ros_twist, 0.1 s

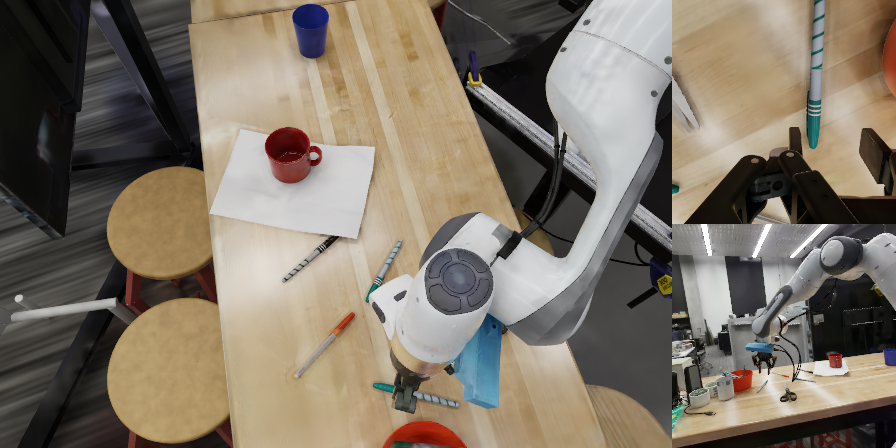R 688 91 72, 12 5 -99, 82 55 12, 48. Camera 863 129 896, -30 -33 -89, -74 67 0

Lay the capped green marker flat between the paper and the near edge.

twist: {linear: {x: 0.017, y: 0.003, z: -0.100}, angular: {x: 0.00, y: -0.04, z: 0.00}}
gripper: {position: 0.028}
